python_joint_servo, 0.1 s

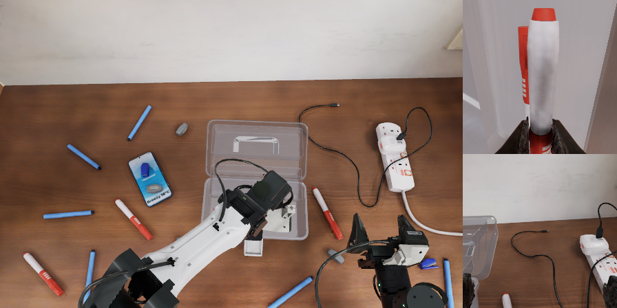R joints -1 1 1 -4 1 4, 245 -250 190, 100 -1 -6, -1 -100 -6, 91. L joints -44 103 68 -43 -12 51, 290 21 75, 30 -2 -95, -95 6 -30, 14. Camera 58 47 878, 45 1 -89, 0 -100 -2
right.servo_j([-0.015, 0.012, 0.024, -0.075, 0.016, 0.070])
right.gripper.move(0.091)
left.servo_j([-0.770, 1.789, 1.195, -0.747, -0.201, 0.898])
left.gripper.move(0.014)

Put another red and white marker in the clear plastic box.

left.servo_j([-0.740, 1.852, 1.121, -0.621, -0.207, 0.928])
left.gripper.move(0.000)
